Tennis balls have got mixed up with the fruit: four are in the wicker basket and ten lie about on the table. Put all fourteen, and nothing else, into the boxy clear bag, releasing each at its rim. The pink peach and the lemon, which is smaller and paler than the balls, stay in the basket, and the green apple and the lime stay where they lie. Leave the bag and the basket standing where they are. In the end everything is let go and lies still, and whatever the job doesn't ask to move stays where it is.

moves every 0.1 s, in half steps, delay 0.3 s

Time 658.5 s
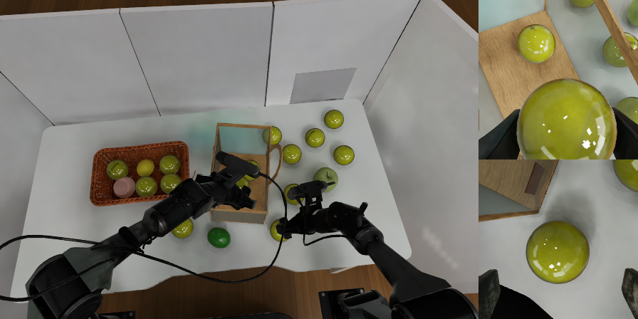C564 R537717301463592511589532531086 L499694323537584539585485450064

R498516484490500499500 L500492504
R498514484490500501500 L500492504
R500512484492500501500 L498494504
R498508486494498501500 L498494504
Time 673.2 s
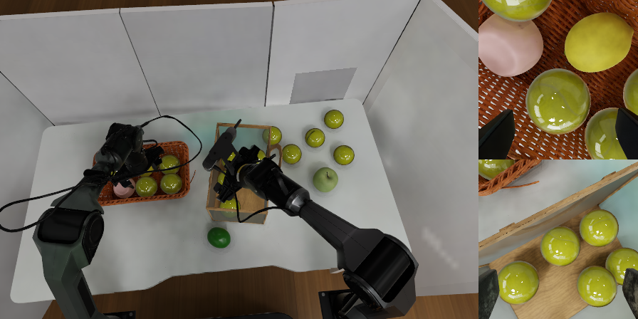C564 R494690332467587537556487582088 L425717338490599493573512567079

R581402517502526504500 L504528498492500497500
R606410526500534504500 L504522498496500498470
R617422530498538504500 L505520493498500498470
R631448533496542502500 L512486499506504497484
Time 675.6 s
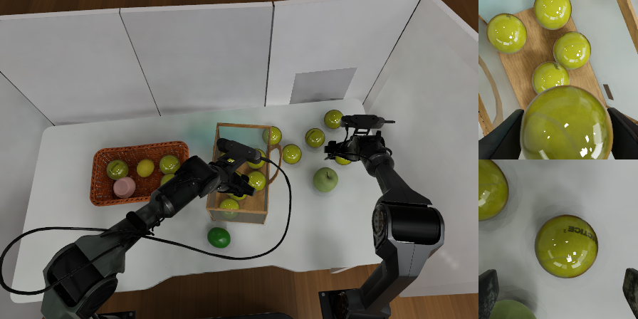C564 R585717359509593536599494491088 L496692325525592529588491454062

R498514496 L510494497
R498514496 L508494497
R499514494 L508494497
R499512494 L508492497
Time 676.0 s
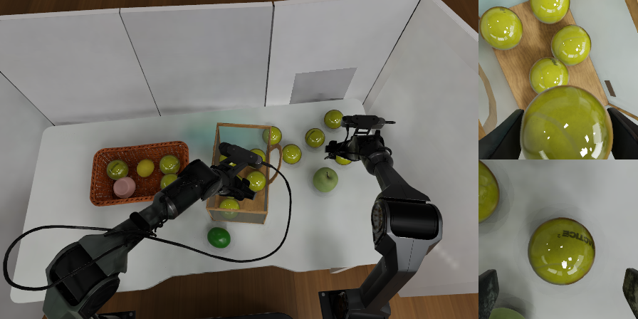C564 R586718359509593536599494490088 L496693325525592529588491454062

R498508496 L506492499
R498506496 L504494498
R498504496 L502496498
hold
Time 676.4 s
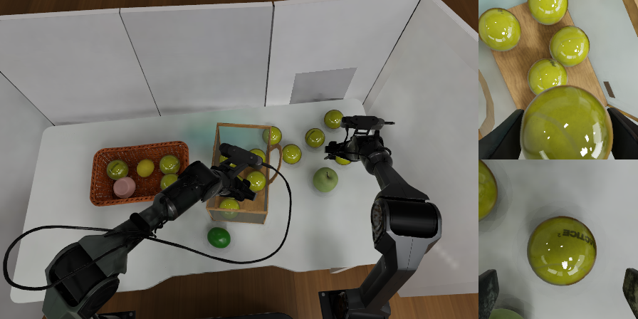C564 R586719359509593535599494490088 L497693325526592530588490453062

hold
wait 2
R503524506 L500494502498500500526
R506546515 L502486502500500500526
R509562523 L493472507500494498516
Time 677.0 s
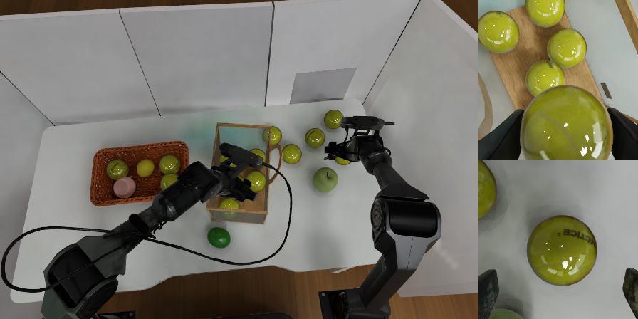C564 R586720359509593535599494490088 L497693325527591530588490453062

R512564532 L484460512498490496500
R512546532506500501491 L470450517497486494500
R511528527506500501491 L461446520497482494500
R510512521506500501467 L440452527495474491500
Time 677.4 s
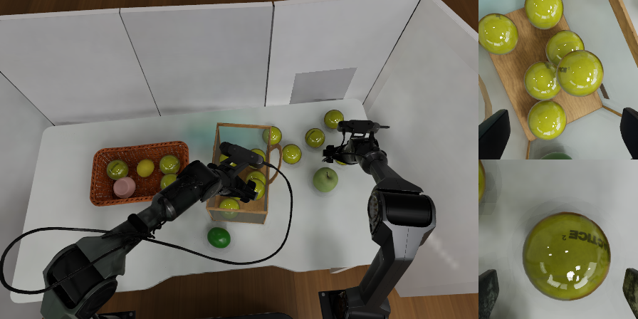C564 R586730360509594532599494491088 L497690325528591531588489453087

R508504519506502501471 L428456532493468491500
R492476515506496501484 L417478537491462489500
R477450511506492501488 L411496538489458487500
R456414519506484499488 L409516536488454484500
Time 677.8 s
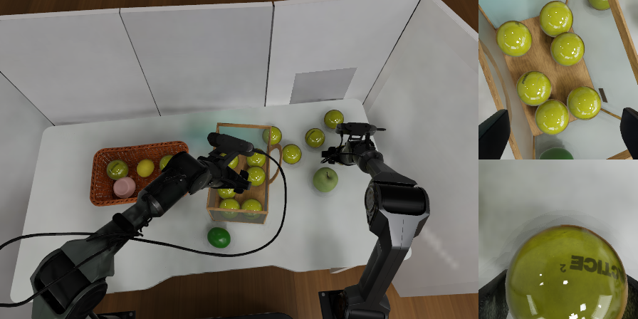C564 R587734363509594533599494491064 L490681328529590533592484463087

R438382529508478497488 L411528536488454483500
R419356539510470497490 L414534534490452481500
R409344540513464495490 L415536535490452479500
R395344534511458495490 L416540533491452477500
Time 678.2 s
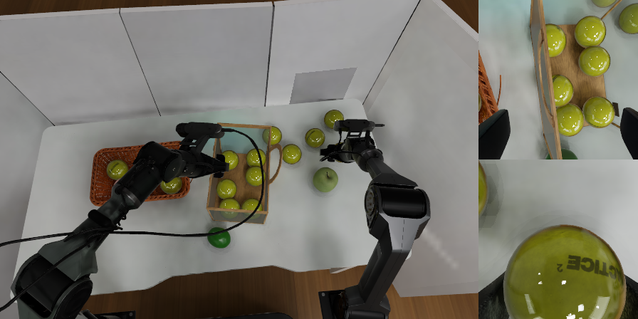C564 R582726364508594534600493498063 L475681334528589535596475487087

R388346529511456495490 L418542531491452475500
R379364522509452495490 L420554527489450475500
R371380517505450494490 L421564525489450475500
R360390508505448494490 L421566523489452475500
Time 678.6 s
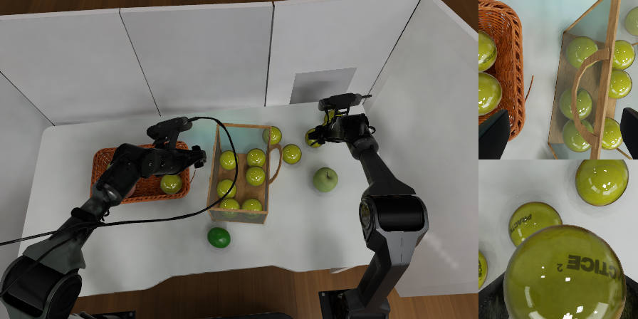C564 R567703372502591541598489519063 L462688339529588538592464513087

R351396499505448494490 L421566521491456477500
R341418486505446494490 L423568521491458477500
R334434475505444494490 L425572520490460479500
R330470456504444496490 L442572517492468483500
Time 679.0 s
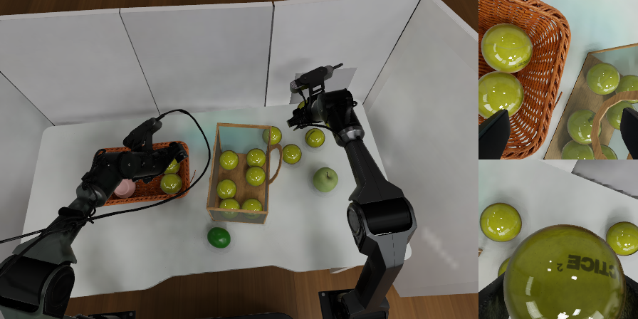C564 R545684376494590544588484545063 L449696342531585543578452539087

R331500444502444496490 L458570513493476487500
R345526426504448498490 L471556509495486491500
R361540416506450499490 L481544506494492495500
R399562414506460501490 L488530503496496498500
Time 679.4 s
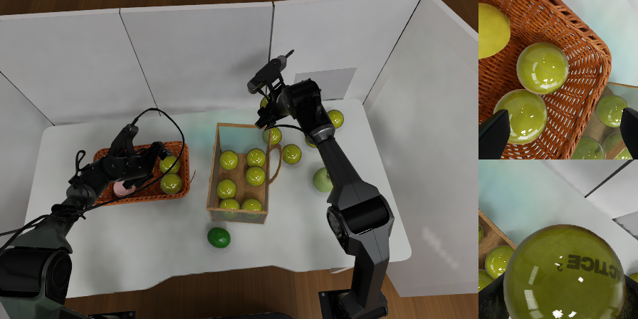C564 R521677372485589543572480567063 L440704345531583546565446554087

R431568420508468503490 L492522499
R469552452507484505490 L492518497
R496534483507494505490 L492516497
R502504502507500505490 L492516497
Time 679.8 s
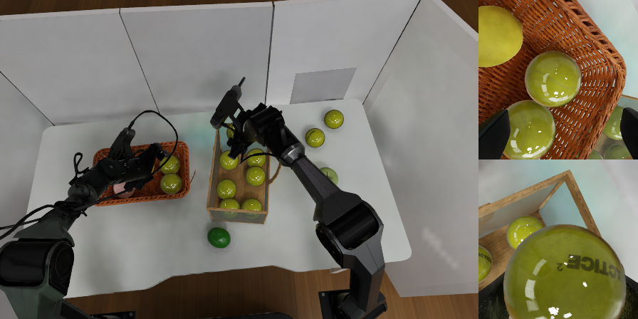C564 R499691355477591536548479585063 L438709347532582547561444557087

R499486508509500507490 L492518497
R497478510507500507490 L494514497
R499476508507500507490 L498508498
R499478508506500505490 L500504498
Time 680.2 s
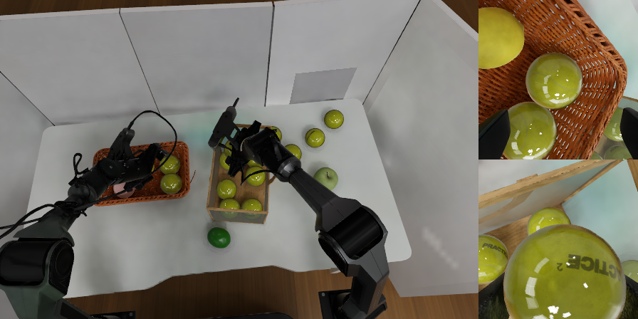C564 R499698352476590535546478586063 L438710347531582547560444557087

R499480508506500505490
R499482506
R498488504
R498492502
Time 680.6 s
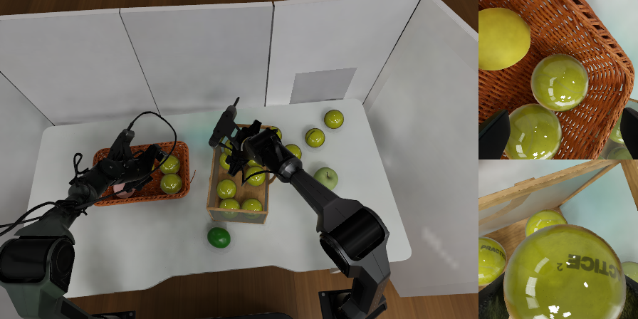C564 R499697352475590537546477586063 L437711346531583546560445558087

hold
hold
hold
R498492502500500500528 L512512516
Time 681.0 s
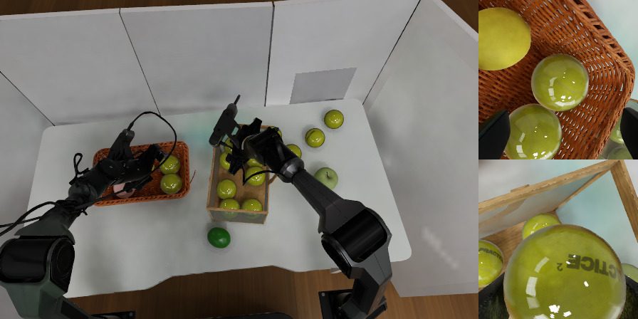C564 R499695353474589538546476586063 L437711346531583546560445558087

R498486502500500500528 L525526531504502500500
R502486486496500500518 L527540545
R508494469492500499500 L528546552506500501500
R513476441492498499500 L524542551506498501500
R515458419492494501500 L521536545506498501500
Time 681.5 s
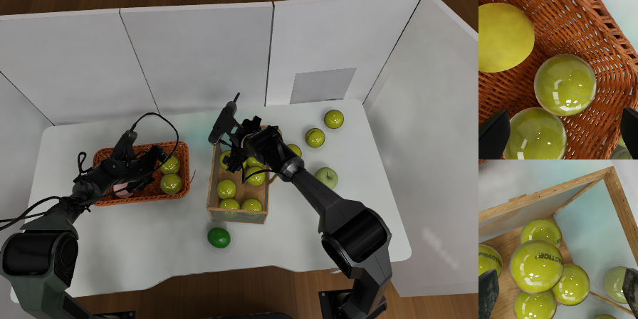C564 R498692353473588540547476585089 L439717348532584545560446559087

R522436394490492503500 L518522538508500501491
R526422376490492503500 L514512532508500501491
R549426369488494503500 L511502525508500501467
R569436371486498502500 L507496523506500501471
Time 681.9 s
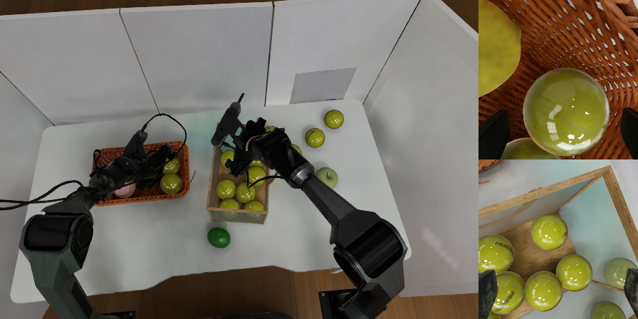C564 R501683344470587539546478586090 L442726353532584544560446559083

R600468387483510504500 L497468512508502503486
R624496404483520504500 L486444500509502505486
R636536451485534506500 L506386505523516513486
R638562490487544507500 L529338509534528520490
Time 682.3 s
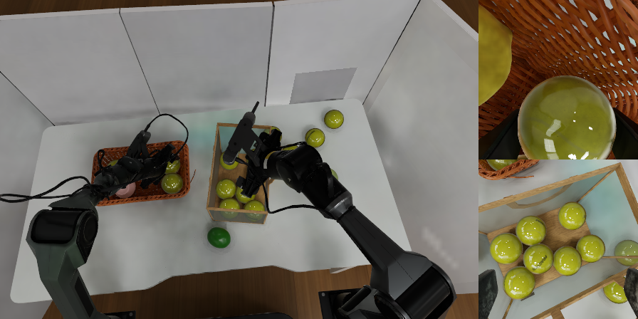C564 R510668324465586536547483587090 L443727355532583545559445559064

R627592531485550506500 L555318510541540531490
R616606558483550506500 L579316509542550537490
R598612580485546508500 L600328507542554539490
R582618592487542509500 L610338507540556541490
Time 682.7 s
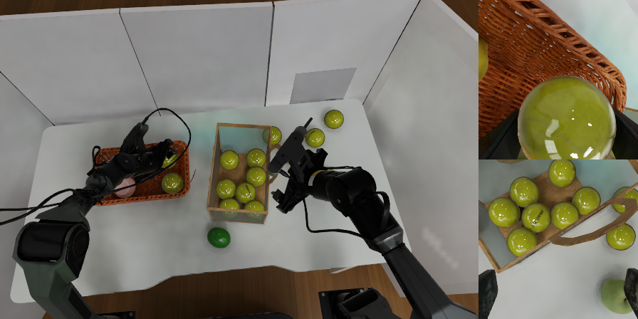C564 R534674320470587539567490574090 L445708355530580552571445543064

R558618605489534509500 L630368509534556540490
R543612616493528509500 L644394509530558540490
R521618615493518509500 L660438508524556535490
R505620615493512507500 L668476507520554533490
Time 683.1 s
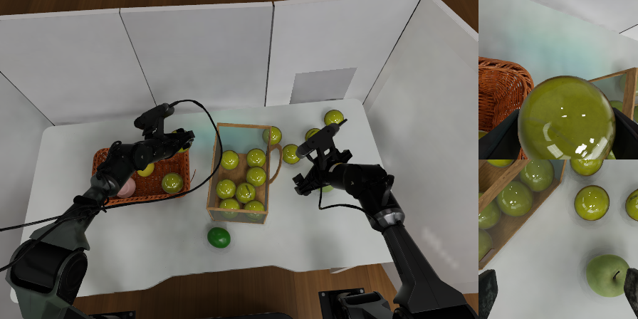C564 R549691335476588541584498555090 L463685356531576557591459506064

R483612593491502505500 L656526510515546528490
R470602571492498503500 L642558512511540523490
R471578545492496501500 L593564517508524515490
R472558529494496501500 L550556520505512509490
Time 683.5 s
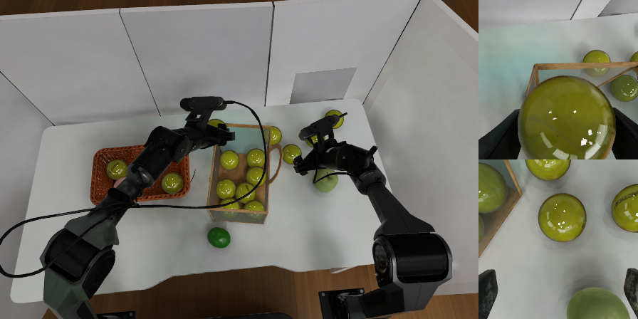C564 R551710354475588540588504547090 L490681357535577553594476474064

R481536512496496502500 L520520518506504503490
R488522503 L512486519510502497490
R492516497 L510466517513502495490
R493514495 L510462517513502495490
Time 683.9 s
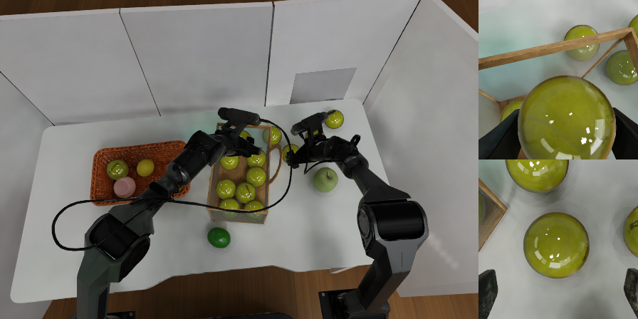C564 R548719360474589538588505548090 L501697358533582547592484465064

R493516495 L510462517513500495490
R494514495 L508464515511500495490
R496508496 L507472511509500495490
R496504498 L505482507506500497490
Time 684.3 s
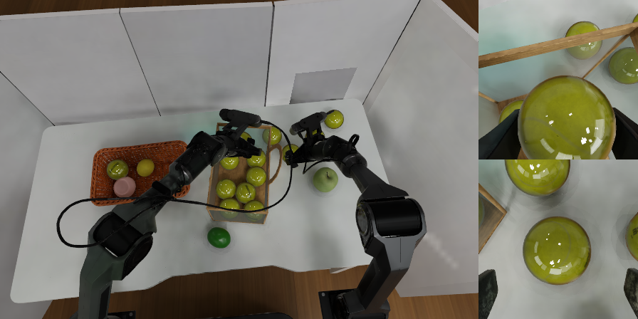C564 R547720361474589537588506548090 L501696359533581548592484464064

L504486502
L502490500
L502492498
L502496498
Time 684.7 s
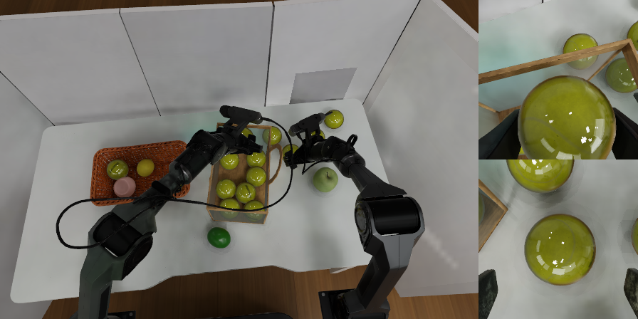C564 R547721360474589537587506548090 L502694360534579551592485463064

hold
hold
hold
hold
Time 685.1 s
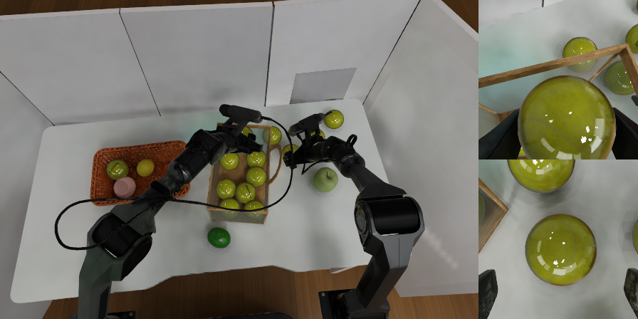C564 R547721360474589536587506549090 L502693360534579551592484463064

R495520509 L498502498498500502517
R488540521 L497502494496500504517
R485554526 L485492494496498500511
R482558530 L473484493496496498500
R487544527502500498489 L458476483496498496500
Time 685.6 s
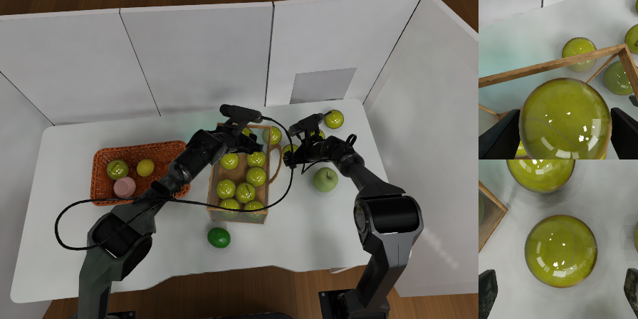C564 R546723361473590535587507548090 L502692360535578552591484463079

R491530523502500498489 L447476474493500495500
R496514518504500498466 L428482463488500497500
R500508514504502498471 L417484454484502496500
R510478521506502499485 L409494451481502494500
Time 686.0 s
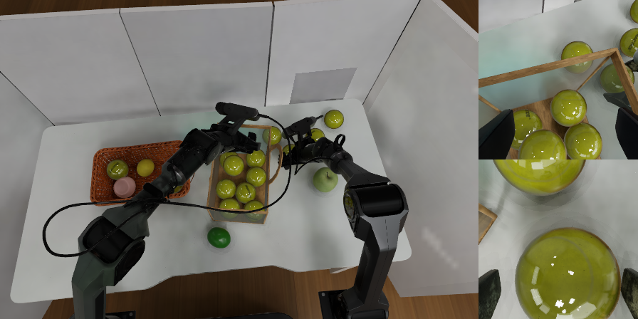C564 R543733364473590534587508549080 L498686358536577552591482463079

R519454530506504499488 L405504451479502494500
R522426557506506497488 L405520453475502491500
R525406577507506495488 L407532453475504491500
R508374586509502491490 L409544453473504489500
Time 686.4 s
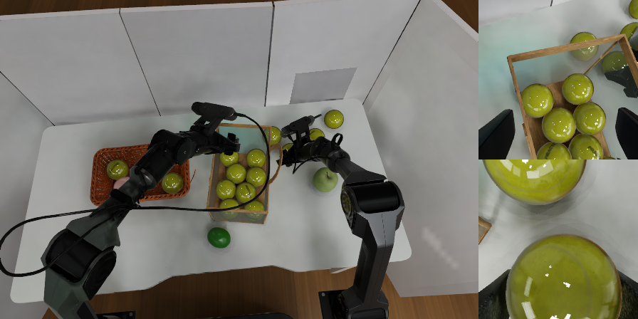C564 R543732367473589536587507549063 L484680352540578548590476464079

R491360581509496489490 L412548456473502487500
R465352556510490487490 L414554458471502487500
R446350534508484485490 L418556458472500485500
R416356492510476485490 L420566459470500484500
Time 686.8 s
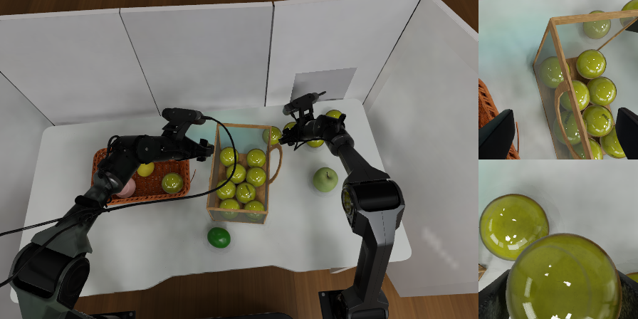C564 R544713382476588541588502548063 L468683346545580539588467468079

R398362462510470483490 L424576459468500482500
R381406428508464481490 L426576459468498482500
R374436407506460479490 L428580460468496480500
R375470397510458481490 L432582462468494480500
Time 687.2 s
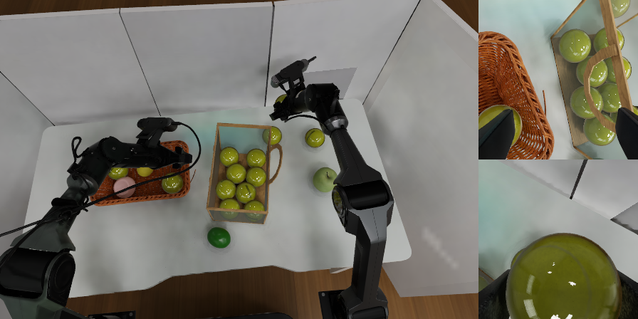C564 R530690386476587543580493559063 L454691342550581531586457474079

R380496392512456481490 L438582463470494480500
R408532391512462483490 L451576474478496485500
R435556396512466485490 L462570483483498490500
R468554428509478491490 L477556487487500490500
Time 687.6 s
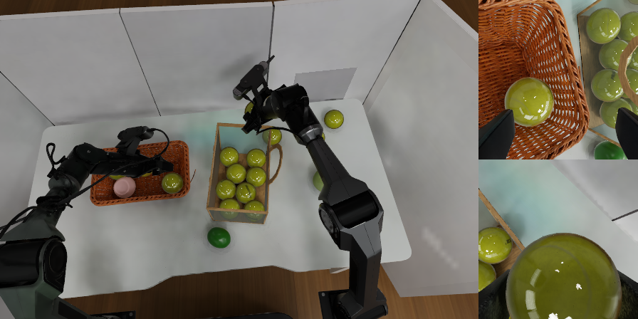C564 R507684368475589538561484577063 L440701339554580524584448485079

R487544458509488495490 L492546485487500490500
R497514488508496499490 L500532486489500491500
R502492502510500501490 L504522484491500493500
R503482508510500501490 L506516485493502493500
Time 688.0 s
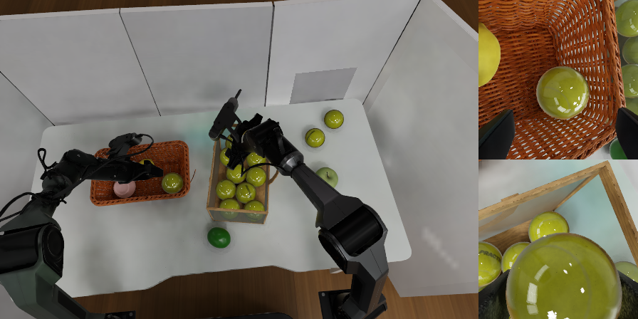C564 R499695353475590535547480586063 L434709338556580521583445490079

R503480508508500503490 L508516485493502493500
R503482506508500503490 L508516485493502493500
R503484506506500501490 L508516485491500493500
R503486506 L506514487493500493500
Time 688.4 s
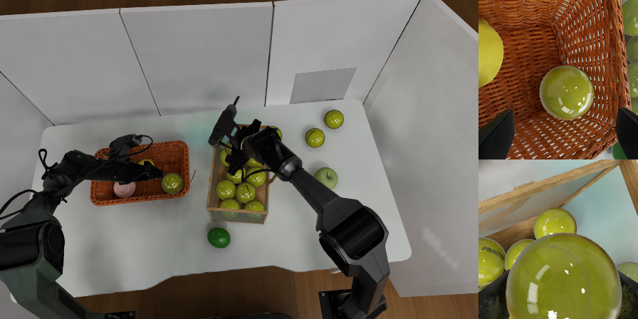C564 R499696352475590536546479586063 L434710338556580521583445489079

R504492504 L503508490494500495500
R502494504 L503502494
R500496502 L502500496
hold
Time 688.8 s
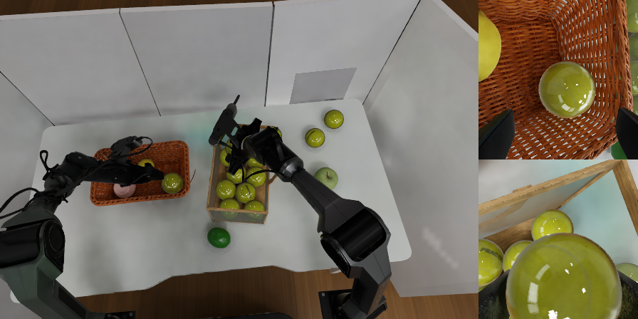C564 R499695352475589537546477586063 L434712337558579519581443491079

hold
hold
hold
R500492502502500502528 L520516504502502502500
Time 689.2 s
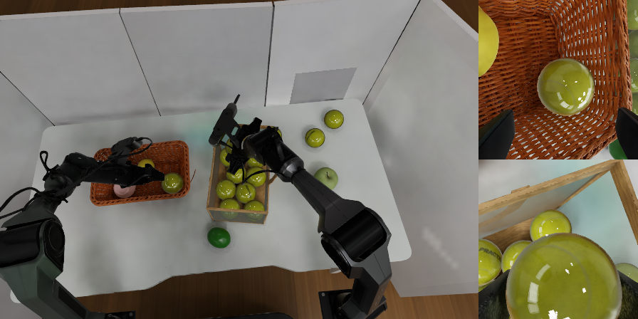C564 R499695353475589538546477586063 L434712336558579518581442492079

R498484504502500502528 L537534508
R504490515498504500518 L547550511
R513500524496510500500 L553560514
R526496539492516501500 L544556517
R532492552490520501500 L536548518
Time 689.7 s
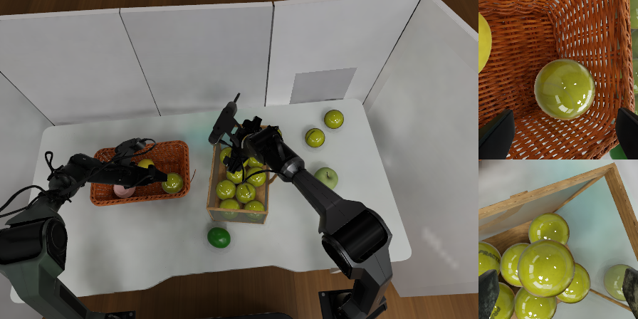C564 R498692354473588540547475585089 L439716337559579517581442491079

R551482566490528503500 L524530521506498503500
R564476574491534505500 L517516526508500503500
R582486574489540507500 L509508523508500503470
R595498569487544509500 L508504519508500503470
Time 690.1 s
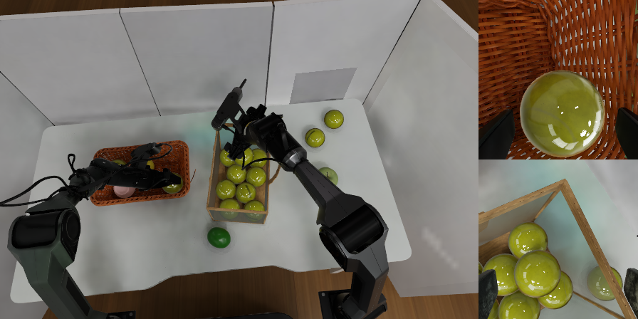C564 R502686364475587543556477579089 L445725338559579517581442492079

R608514561487546509500 L493476509507498505484
R613524553485546508500 L484448498508498503487
R616542542485544508500 L500396502515502508487
R617556534485544508500 L519352506525508511487
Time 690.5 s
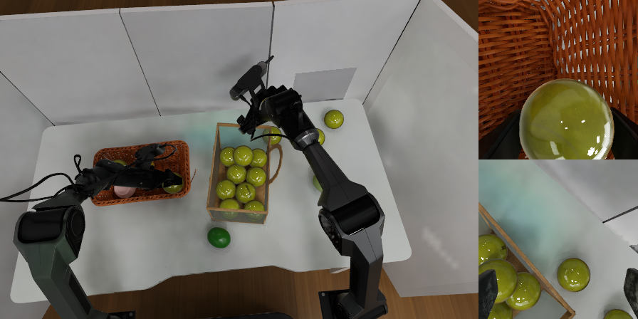C564 R516681377480586547575482564089 L446726339558579518581442491063

R616558523489544509500 L542332505528512517490
R615556517491542509500 L564326501532518520490
R610566509491540509500 L585334496531524524490
R607570500493538509500 L595344493533526528490
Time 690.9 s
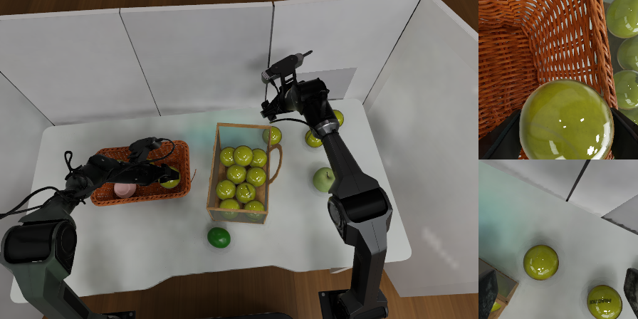C564 R536685383488587548590489542089 L448708339555580524583447484063

R600582491493536509500 L612364485535528530490
R594588485491534507500 L625378480537530532490
R581608475489530507500 L643424478537532532490
R572624468487526507500 L653462479537534530490
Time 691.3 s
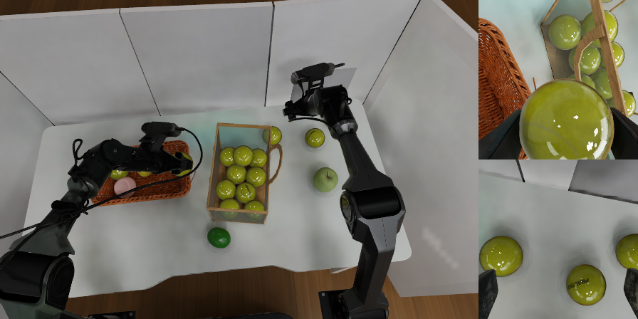C564 R553695384494588547598496521089 L464684337548583528585463463063

R542610467489516505500 L635530479531530530490
R516590466492508503500 L615582483525524529490
R497568471494502501500 L566582500520514520490
R493554477 L529568511513506514490
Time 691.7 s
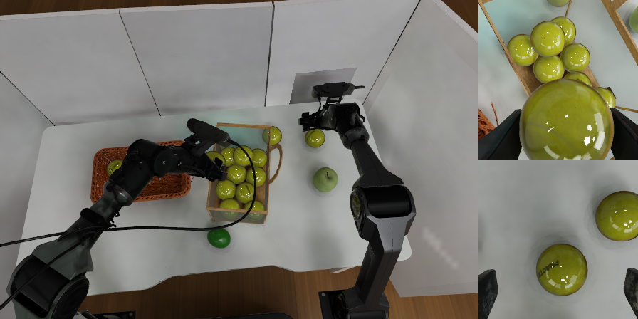C564 R566711380498590543600500505089 L489679331538587532579487441063

R494536485 L510528517509500505490
R493526489 L506500519510498499490
R495522489 L506486519510498497490
R495522489494500499500 L506482517511500495490
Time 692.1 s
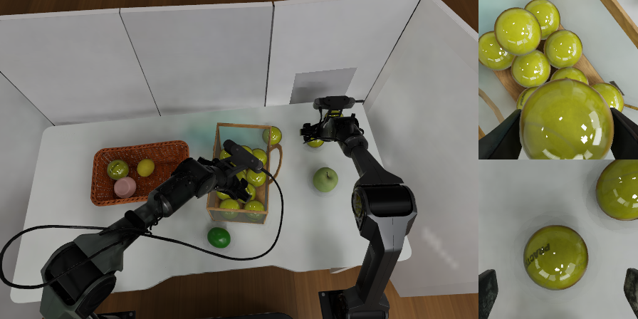C564 R566717377498590543600500504089 L496693328530590532576498435063

R495522489494500499500 L506484515511500495490
R495520489494500499500 L508482515511500495490
R495520489494498499500 L507484513508500497490
R497516492 L503486506
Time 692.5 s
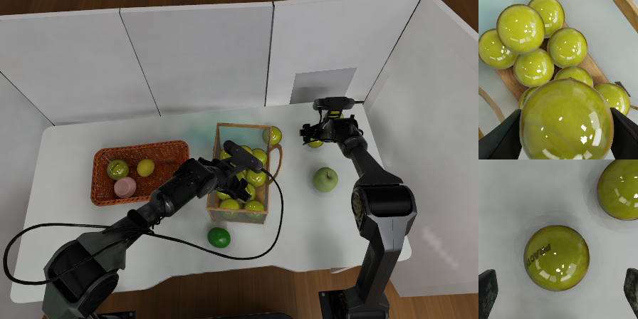C564 R566718377498590543600500503089 L496694329529590533576499436063

R501510494 L504488502
R500504498 L504490502
L504492500
L504494500
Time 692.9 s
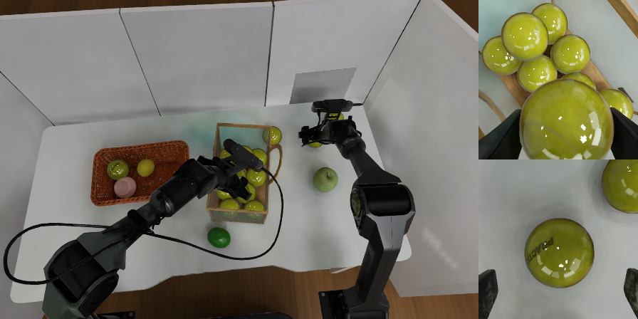C564 R565720375498591541600500504089 L496694330530589536577500436063

L504494500
L502496500
L502496500
hold
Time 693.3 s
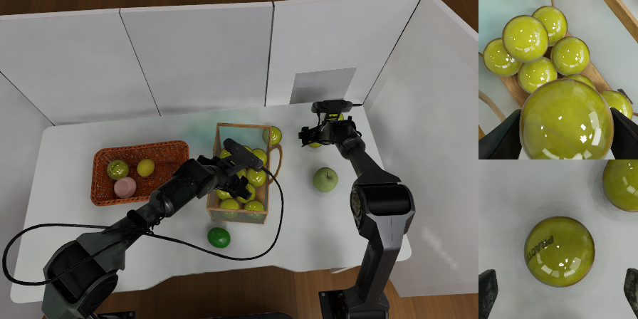C564 R565720375498591541600500504089 L496693330530588536577500436063

hold
hold
hold
hold
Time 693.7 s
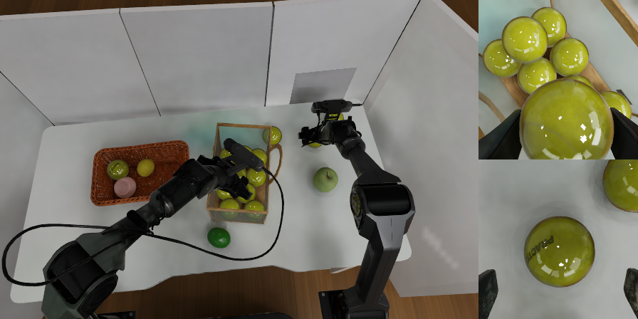C564 R565720375498591541600500504089 L497693331530588536577500436063

R498514516502500500500 L500494502500500500514
R498528532504500500500 L500486502500500500514
R497544540 L487474507500496498509
R497552542 L471468509500492500500
R498540534506502501489 L445472506496484502500
R499528528506502501489 L425480503491478505500
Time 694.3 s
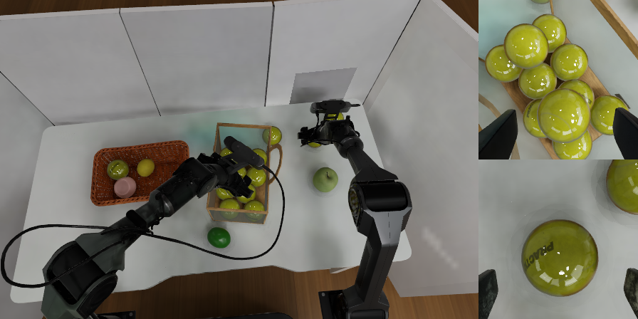C564 R565725378498591540600500504089 L497689332532587538577500436075

R499512522506502501466 L401488507491470505500
R500502520506500501471 L382496509489462507500
R484468516508496501485 L372512509487454507500
R468438512510492501487 L368524509487450507500
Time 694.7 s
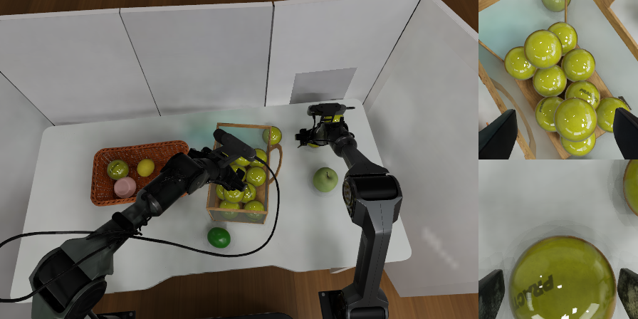C564 R565733381498591540600500504066 L489682333529586542582499443075

R444396514514486500487 L370538509485446506500
R426358516520480498487 L370544509485444506500
R410334514523472497490 L372558509483440506500
R403328507523470497490 L372568507483436508500
